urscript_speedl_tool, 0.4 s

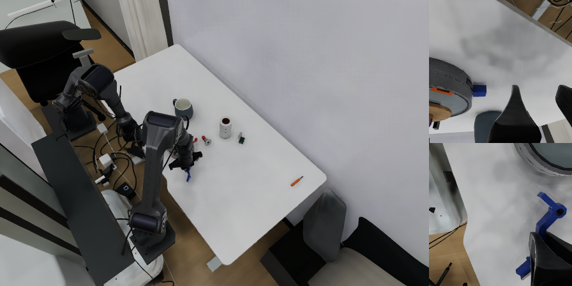R -118 1049 553, -3 100 -1, 89 3 46, 7. L -296 1044 705, 7 87 49, -92 -13 36, 45. Camera 1095, 0 84 55, 100 0 0

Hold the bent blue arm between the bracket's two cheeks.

speedl(in_tool([0.017, 0.028, -0.086, 0.33, 0.29, 1.67]), a=5) # right
rq_move(255) # right
speedl(in_tool([-0.141, -0.071, -0.141, 0.14, -0.06, -0.83]), a=5) # left
rq_move(164) # left
